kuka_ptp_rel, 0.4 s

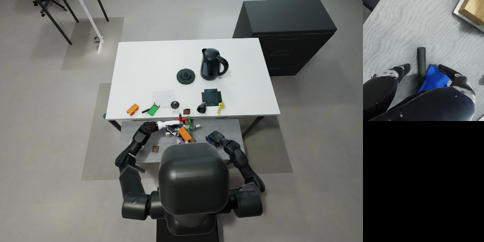R joints -11 -30 17 -16 -49 -9 45, 363 -164 -39, -2 13 -99, 74 66 7, 40, tips -1 94 169, -4 156 182, -10 98 117, -31 99 119, -48 100 120. L joints -43 29 -38 17 -34 0 -48, 374 20 135, -76 -64 -11, 64 -76 2, 39, tips -7 108 159, -6 171 168, 8 110 110, 33 113 109, 41 114 111. Camera 40 24 1092, 40 1 -92, -2 -100 -2

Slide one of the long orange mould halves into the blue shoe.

R: PTP_REL {A1 -0.20, A2 -1.26, A3 4.60, A4 2.62, A5 -0.39, A6 1.75, A7 -5.16}
R: GRIP(37.9)
L: GRIP(0.0)
